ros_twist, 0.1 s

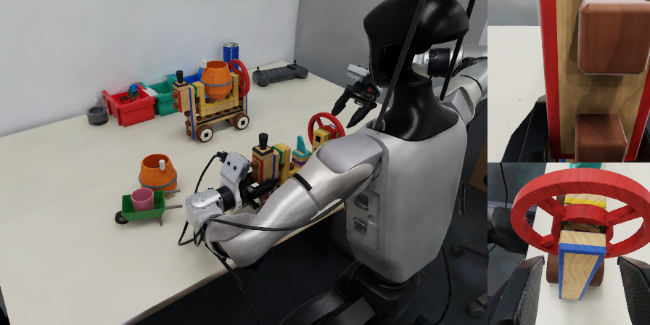R 212 -96 177, -5 83 -56, 100 9 4, 44. L 211 117 105, 2 -100 1, -100 -2 -1, 31. Camera -325 574 625, 67 -49 -57, -59 -81 0

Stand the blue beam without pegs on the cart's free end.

right_twist: {linear: {x: -0.002, y: 0.057, z: 0.098}, angular: {x: -0.49, y: -0.50, z: 1.01}}
right_gripper: {position: 0.045}
left_twist: {linear: {x: 0.000, y: 0.000, z: 0.000}, angular: {x: 0.00, y: 0.00, z: 0.00}}
left_gripper: {position: 0.000}
